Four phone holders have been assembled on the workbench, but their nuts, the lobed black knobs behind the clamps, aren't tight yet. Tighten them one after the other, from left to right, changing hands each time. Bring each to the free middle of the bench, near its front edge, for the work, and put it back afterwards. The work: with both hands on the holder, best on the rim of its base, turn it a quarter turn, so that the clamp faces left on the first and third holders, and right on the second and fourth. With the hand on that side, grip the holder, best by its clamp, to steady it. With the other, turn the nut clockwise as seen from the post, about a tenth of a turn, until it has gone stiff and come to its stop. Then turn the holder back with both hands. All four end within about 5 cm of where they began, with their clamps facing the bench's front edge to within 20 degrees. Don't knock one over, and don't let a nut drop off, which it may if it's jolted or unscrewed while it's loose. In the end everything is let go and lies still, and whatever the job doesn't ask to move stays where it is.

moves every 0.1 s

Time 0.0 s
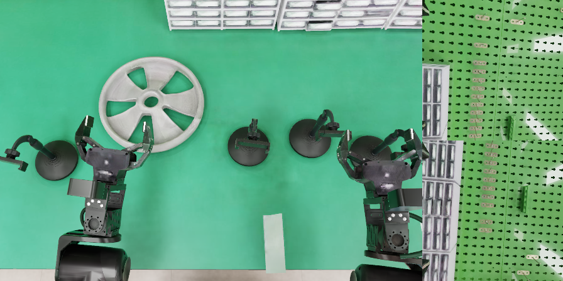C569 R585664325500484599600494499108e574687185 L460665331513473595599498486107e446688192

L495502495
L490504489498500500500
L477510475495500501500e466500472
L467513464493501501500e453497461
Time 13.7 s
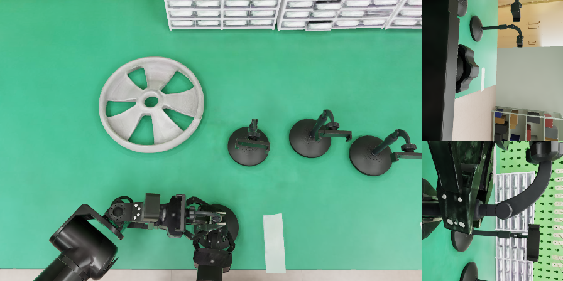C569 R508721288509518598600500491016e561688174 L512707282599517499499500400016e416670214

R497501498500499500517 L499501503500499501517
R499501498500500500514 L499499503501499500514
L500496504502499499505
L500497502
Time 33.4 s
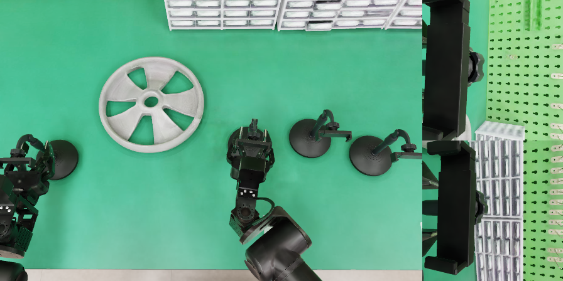C569 R530707337514517597599500486050e570676214 L401707326500517599600500500049e399666191

R500502517 L500495465
R500502511 L500496472
R501501507 L501498481
R501501503500499500460e503496506 L500498491
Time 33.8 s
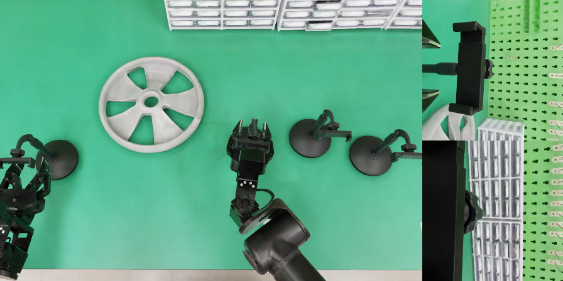C569 R530708341514517598599500486044e568675218 L401706317500518598600501500049e394663184

R500501501500499500460e505496505 L500499497
R500500500500500499469
R500500500500500500488 L499498500
R500501500500500500492 L499498500
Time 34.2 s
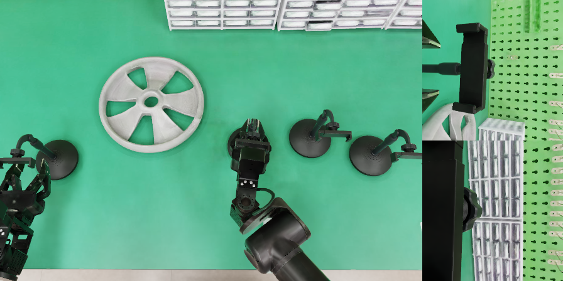C569 R530708341514517598599500486016e569674219 L401706316500518598600501500049e394663183

R500501500500500500492 L499498500
R500501500500500500492 L500498501
R500497499
R500493499
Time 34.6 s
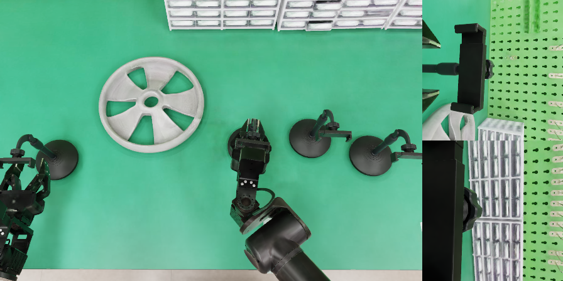C569 R531708341514518597599500486016e569674219 L401705316500517598600500500049e394663183

R500489500
R499487500
R499490501
R500493501e505496504
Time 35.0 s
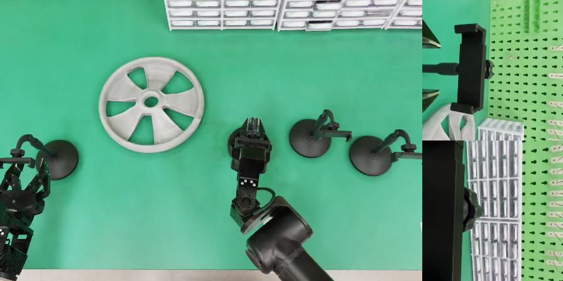C569 R530706341514518597599500486016e571673219 L401705316500517598600500500049e394663183

R500496501e505496504
R499494502
R500495502
R501496502
